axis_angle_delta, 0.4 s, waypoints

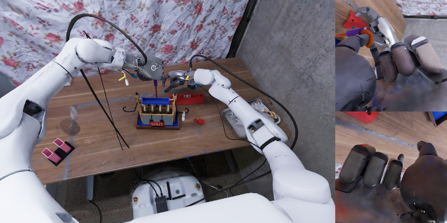R 685 -70 161, -9 55 -83, -99 3 13, 36, tips -47 -133 237, -47 -180 242, -20 -140 138, -1 -141 133, 16 -150 128. L 622 -10 311, 69 -9 -72, 1 -99 14, 0, tips -73 159 205, -77 170 213, -43 153 124, -25 150 119, -9 162 112. Camera 41 38 878, 56 -10 -83, -18 -98 0

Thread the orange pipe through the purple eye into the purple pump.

right rotation: 0.99 -0.04 -0.15 0.1; gripper: 3.5; thumb: 0.0 0.0 0.0; index: 0.0 -0.1 0.0; middle: 0.0 0.0 0.0; ring: 0.0 0.0 0.0
left position: -0.2 -0.1 -0.3; rotation: 0.17 0.82 -0.55 0.2; index: 0.0 0.0 0.0
